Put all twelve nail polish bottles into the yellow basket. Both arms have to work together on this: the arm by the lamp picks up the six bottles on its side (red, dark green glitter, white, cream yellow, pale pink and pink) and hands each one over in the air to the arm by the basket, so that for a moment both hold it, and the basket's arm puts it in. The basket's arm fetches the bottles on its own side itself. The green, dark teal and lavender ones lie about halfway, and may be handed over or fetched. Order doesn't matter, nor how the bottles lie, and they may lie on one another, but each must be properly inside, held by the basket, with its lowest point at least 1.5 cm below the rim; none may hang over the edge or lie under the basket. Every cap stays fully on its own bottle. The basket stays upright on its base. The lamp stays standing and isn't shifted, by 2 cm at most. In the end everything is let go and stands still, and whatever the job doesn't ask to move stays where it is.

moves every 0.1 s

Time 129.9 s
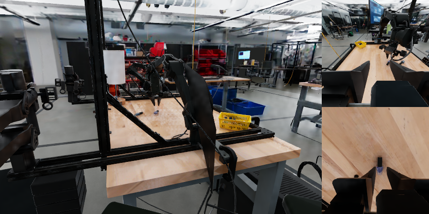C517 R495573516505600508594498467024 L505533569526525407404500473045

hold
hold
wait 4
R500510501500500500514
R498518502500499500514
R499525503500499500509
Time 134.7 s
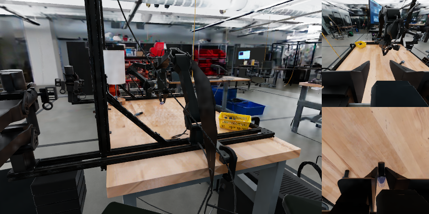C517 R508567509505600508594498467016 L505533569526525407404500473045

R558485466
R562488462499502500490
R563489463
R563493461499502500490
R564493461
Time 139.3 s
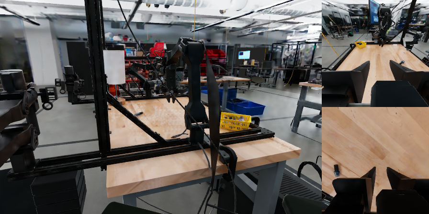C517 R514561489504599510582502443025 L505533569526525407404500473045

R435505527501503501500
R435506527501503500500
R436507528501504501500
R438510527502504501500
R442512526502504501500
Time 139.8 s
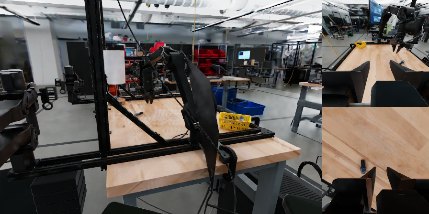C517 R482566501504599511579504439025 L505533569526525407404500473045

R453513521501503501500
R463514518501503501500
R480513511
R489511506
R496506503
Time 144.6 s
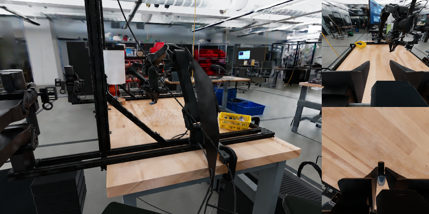C517 R499562496504599511581503442015 L505533569526525407404500473045

R569491471499496499490
R569493471499497499490
R570495471499497498490
R569495471499496499490
R570497471498496499490
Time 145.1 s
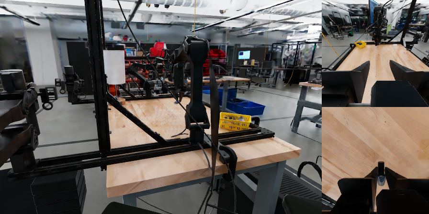C517 R532558485504599509584502446015 L505533569526525407404500473045

R570499471499496499490
R570500471499496499490
R570503471499496499490
R570504471499497499490
R568507471500496499490
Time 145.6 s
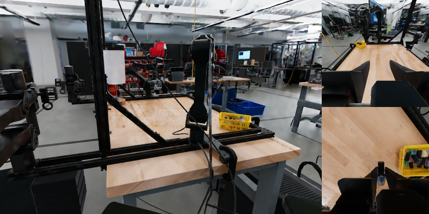C517 R567559472503600508587501451015 L505533569526525407404500473045

R568510472500496499490
R559514476500496499490
R550517481500496499490
R531522488
R517525494
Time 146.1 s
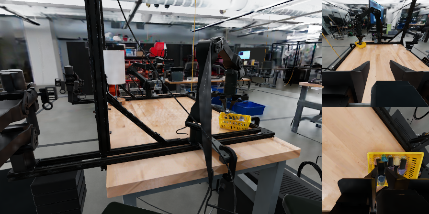C517 R591567463503600509590501457015 L505533569526525407404500473045

R505523498
R501519498
R499510500
R499504500
R500500500
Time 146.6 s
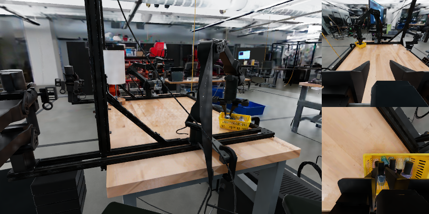C517 R592573463503600509590501456015 L505533569526525407404500473045

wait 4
R500500500499500500514
R500500500499499500509
R501500499500500499507
hold
R500496499
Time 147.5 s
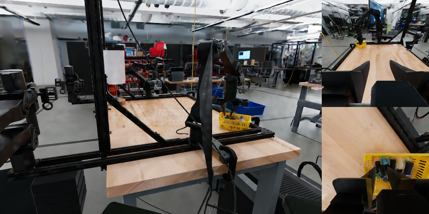C517 R591573463503600509590501457024 L505533569526525407404500473045

R500492500
R501482500
R501475499
R501467494
R500463490
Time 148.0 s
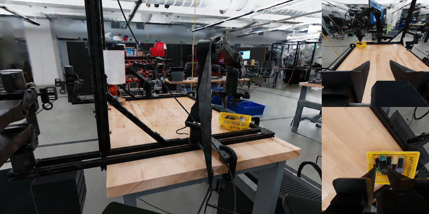C517 R592562462503600509590501457024 L505533569526525407404500473045

R502469479
R504477471
R504489470
R503495473
R501499483
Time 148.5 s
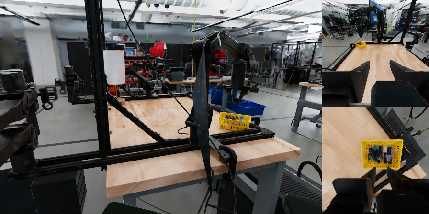C517 R594554450504600509590501457024 L505533569526525407404500473045

R501500488
R500500495
R500502498
hold
hold
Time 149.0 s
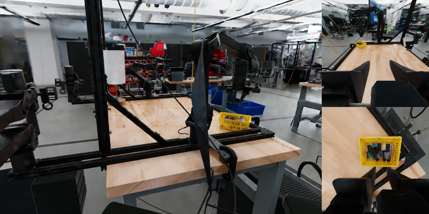C517 R594554447503599509590501457024 L505533569526525407404500473045

hold
hold
hold
hold
hold
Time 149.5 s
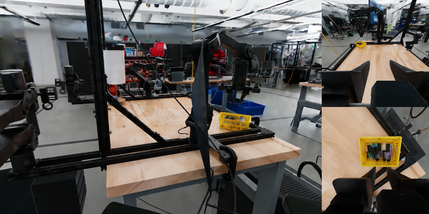C517 R594554447503600509590501457024 L505533569526525407404500473045

hold
hold
hold
hold
hold
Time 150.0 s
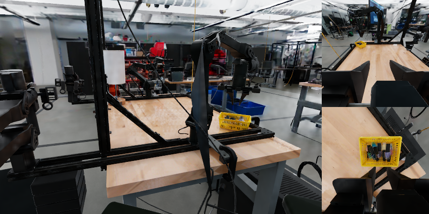C517 R594554447503600509590501457024 L505533569526525407404500473045

done
